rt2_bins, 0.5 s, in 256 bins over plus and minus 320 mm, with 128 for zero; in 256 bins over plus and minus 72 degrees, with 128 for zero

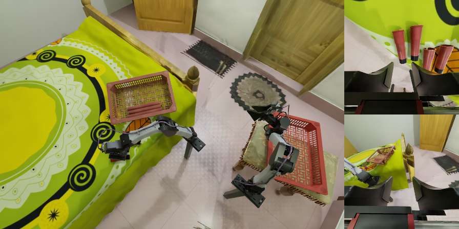R 353 68 258, 2 99 12, 98 1 -21, 61. L -452 486 99, -33 34 -88, 72 69 0, 55. Camera -429 23 1220, 34 35 -87, 72 -70 0

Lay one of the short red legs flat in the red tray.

0 128 128 128 128 128 128 74 128 128 125 127 127 129 96
